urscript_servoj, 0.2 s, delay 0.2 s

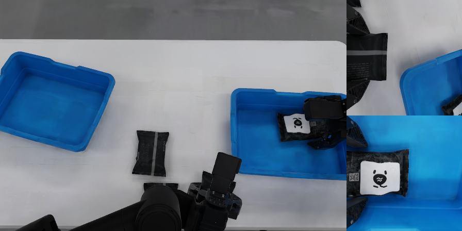R joints -47 -48 56 -54 12 -8 58, 545 -372 16, 21 23 -95, 97 6 23, 86. L joints -26 10 -66 -100 83 39 78, 347 -113 33, 49 -15 -86, -28 -96 1, 77. Camera 129 -21 845, 46 2 -89, 5 -100 0
servoj([-0.8258, -0.8321, 0.9739, -0.9489, 0.2050, -0.1434, 1.0159]) # right
rq_move(50) # right
servoj([-0.4533, 0.1703, -1.1452, -1.7535, 1.4570, 0.6775, 1.3676]) # left
rq_move(71) # left

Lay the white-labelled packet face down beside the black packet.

servoj([-0.8886, -0.7678, 0.9985, -0.8277, 0.2137, -0.1810, 1.0967]) # right
rq_move(49) # right
servoj([-0.4804, 0.1879, -1.2018, -1.7185, 1.4590, 0.6179, 1.3292]) # left
rq_move(170) # left
